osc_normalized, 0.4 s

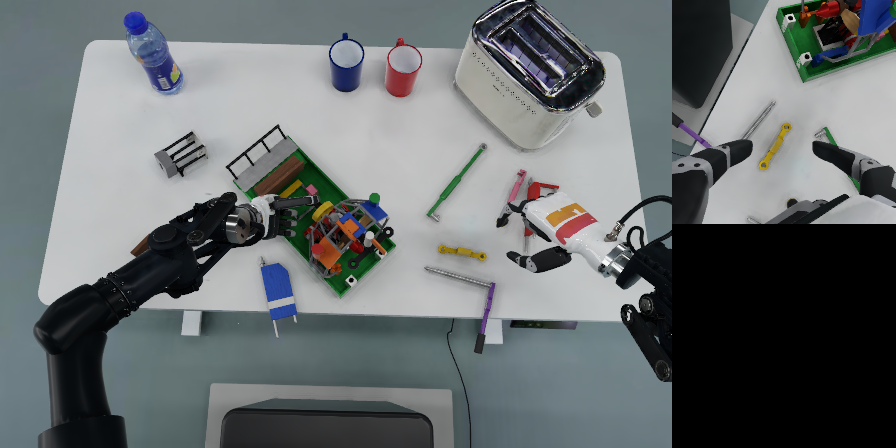R 411 -273 224, -3 55 -84, 90 38 22, 42, tips -7 100 205, -9 164 210, -16 119 145, -37 123 145, -55 128 144. L 503 45 95, 28 -93 -24, 25 31 -92, 29, tips -16 119 185, -11 177 185, 1 134 131, 21 141 129, 39 150 128. Camera 182 -12 1023, 29 1 -96, 4 -100 0

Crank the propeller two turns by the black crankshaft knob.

[0.000, 0.000, 0.000, 0.000, 0.000, 0.000, 0.09, 0.000, 0.000, 0.000, 0.000, 0.000, 0.000, 0.000, 0.000, 0.000, 0.000, 0.000, 0.000, 0.000, 0.000, 0.000, -0.027, -0.042, -0.026, 0.000, 0.006, 0.003, 0.39, 0.000, 0.000, 0.000, 0.000, 0.000, 0.000, 0.000, 0.000, 0.000, 0.000, 0.000, 0.000, 0.000, 0.000, 0.000]
